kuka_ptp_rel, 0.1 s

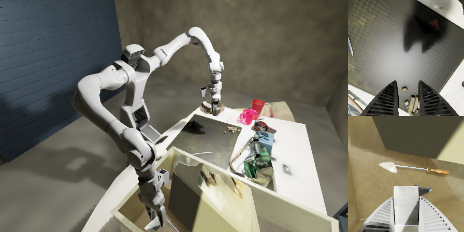R joints 59 -68 -154 -81 16 -6 55, 406 -549 122, 21 -10 -97, 98 -4 21, 48. L joints -70 48 149 -112 -13 -11 -63, 326 246 194, 8 5 -100, -54 84 0, 41. Base. Camera 657 -819 900, -44 70 -56, 84 53 0

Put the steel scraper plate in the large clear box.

R: PTP_REL {A1 -4.21, A2 1.40, A3 1.16, A4 2.95, A5 1.22, A6 1.48, A7 -2.12}
R: GRIP(42.4)
L: GRIP(41.9)
